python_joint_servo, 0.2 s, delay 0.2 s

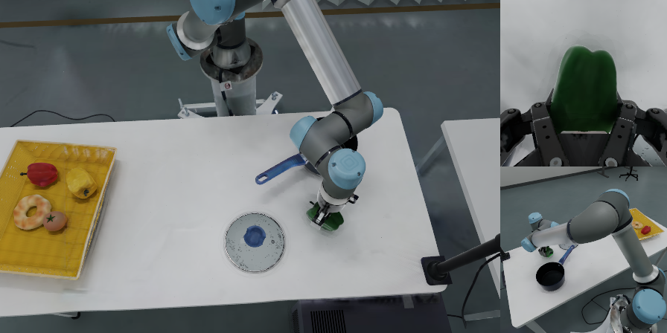R joints 152 -128 -83 -59 90 -21, 443 554 45, 0 0 -100, 99 -12 0, 63. Camera 833 543 1022, -39 -22 -89, -46 89 -2
arm.servo_j([2.657, -2.238, -1.450, -1.031, 1.563, -0.365])
arm.gripper.move(0.063)

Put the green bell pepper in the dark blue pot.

arm.servo_j([2.657, -2.225, -1.443, -1.045, 1.563, -0.364])
arm.gripper.move(0.023)
